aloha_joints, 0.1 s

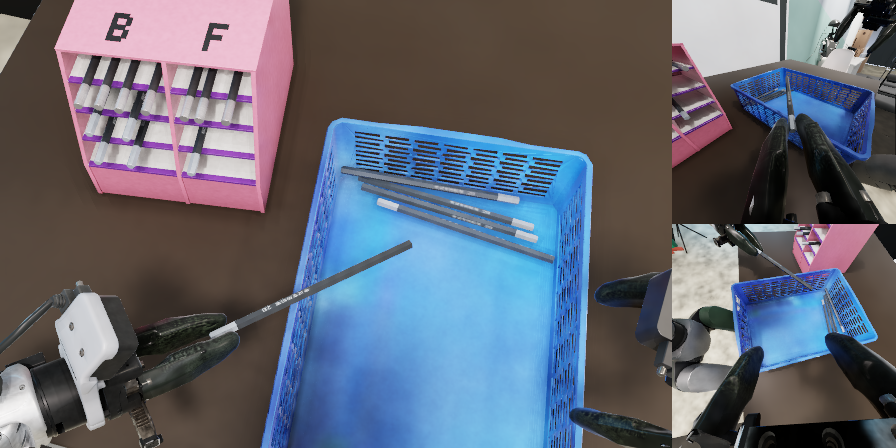R joints -58 -72 54 5 44 4 62, 300 -117 188, 13 71 -70, 98 -1 17, 71. L joints 21 56 4 -17 -45 1 -34, 254 151 129, 69 -69 -21, -69 -72 10, 7. Camera 77 0 730, 43 14 -89, 30 -95 0
[0.370, 0.977, 0.062, -0.291, -0.790, 0.019, -0.599, 0.10, -1.009, -1.249, 0.948, 0.081, 0.770, 0.073, 1.090, 1.00]

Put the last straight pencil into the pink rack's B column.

[0.533, 0.882, 0.130, -0.341, -0.729, -0.078, -0.473, 0.00, -1.004, -1.254, 0.945, 0.089, 0.779, 0.068, 1.094, 1.00]
